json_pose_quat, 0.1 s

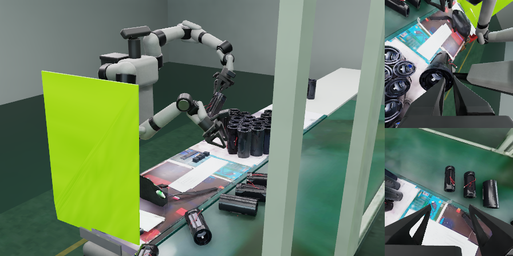R 530 -67 188, 65 29 -70, 41 -91 1, 82. L 317 216 304, -5 -70 -71, -70 -48 53, 16. Camera 1313 -1445 828, -53 77 -34, 82 57 0
{"right": {"position": [0.530, -0.067, 0.188], "rotation": [0.079, -0.901, -0.194, -0.380], "gripper": 0.082}, "left": {"position": [0.317, 0.216, 0.304], "rotation": [0.362, 0.852, -0.358, 0.122], "gripper": 0.016}}

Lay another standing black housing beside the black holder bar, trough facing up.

{"right": {"position": [0.530, -0.062, 0.186], "rotation": [0.086, -0.896, -0.200, -0.387], "gripper": 0.083}, "left": {"position": [0.317, 0.216, 0.305], "rotation": [0.362, 0.852, -0.357, 0.122], "gripper": 0.000}}
